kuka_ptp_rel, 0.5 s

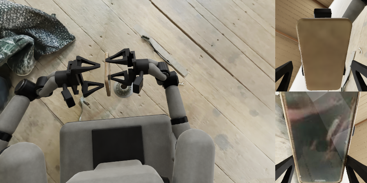R joints 15 19 -4 -112 1 -58 -77, 359 7 327, -1 100 -1, 50 1 86, 76. L joints 5 56 -15 -118 -5 -60 -34, 328 44 349, 2 -100 1, -50 -1 -86, 89. Camera 147 -33 971, 19 -8 -98, -8 -99 6

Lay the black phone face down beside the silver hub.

R: PTP_REL {A1 -0.13, A2 -0.02, A3 -0.14, A4 0.34, A5 -0.34, A6 -0.20, A7 -0.05}
R: GRIP(35.5)
L: PTP_REL {A1 0.04, A2 -2.45, A3 -1.22, A4 -1.30, A5 -2.04, A6 2.60, A7 -0.44}
L: GRIP(90.0)
